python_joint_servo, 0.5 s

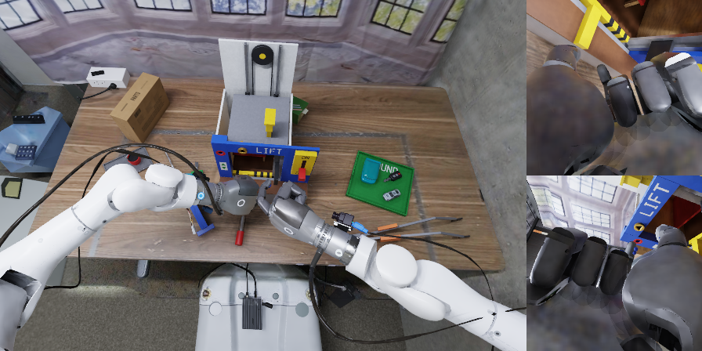R joints -68 -79 -19 -147 -118 -1 2, 425 -30 281, 96 13 -25, 2 -91 -42, 33, tips -54 -138 239, -50 -180 238, -21 -141 139, -5 -146 136, 10 -156 126. L joints 21 57 47 -119 99 -51 11, 467 59 123, 67 -6 -74, -8 -100 0, 30, tips -47 143 228, -46 182 227, -19 147 133, 2 149 132, 19 156 121. Camera 150 12 880, 44 -1 -90, 1 -100 2
right.servo_j([-1.179, -1.370, -0.332, -2.566, -2.057, -0.019, 0.041])
right.gripper.move(0.033)
right.move_thumb(-0.054, -0.138, 0.239)
right.move_index(-0.050, -0.180, 0.238)
right.move_middle(-0.021, -0.141, 0.139)
right.move_ring(-0.005, -0.146, 0.136)
right.move_little(0.010, -0.156, 0.126)
left.servo_j([0.375, 0.996, 0.824, -2.071, 1.725, -0.891, 0.184])
left.gripper.move(0.030)
left.move_thumb(-0.047, 0.143, 0.228)
left.move_index(-0.046, 0.182, 0.227)
left.move_middle(-0.019, 0.147, 0.133)
left.move_ring(0.002, 0.149, 0.132)
left.move_little(0.019, 0.156, 0.121)

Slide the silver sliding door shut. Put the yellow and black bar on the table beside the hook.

right.servo_j([-1.318, -1.108, -0.433, -2.285, -2.328, -0.239, -0.161])
right.gripper.move(0.035)
right.move_index(-0.050, -0.179, 0.238)
left.servo_j([0.322, 0.903, 0.886, -1.906, 1.840, -0.868, 0.273])
left.gripper.move(0.033)
